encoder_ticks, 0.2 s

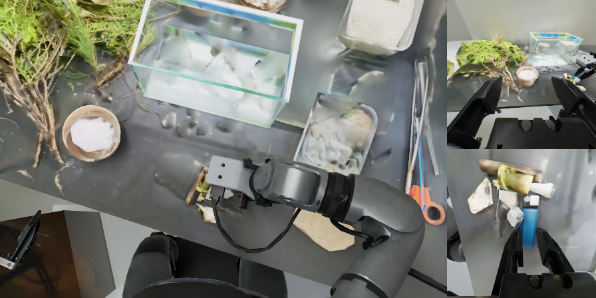R joints -61 -46 65 -22 58 72 7, 205 -67 13, 2 25 -97, 97 -23 -4, 22. L joints 17 19 76 -39 -23 47 -81, 160 281 178, 89 -37 -26, -37 -93 6, 80. Camera 146 5 850, 15 -4 -99, 1 -100 5
1355,1523,2786,1793,2711,2871,2132,22,2241,2268,2913,1599,1791,2586,1129,80

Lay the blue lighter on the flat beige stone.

1335,1507,2742,1761,2775,2919,2113,16,2241,2268,2913,1599,1791,2586,1129,80
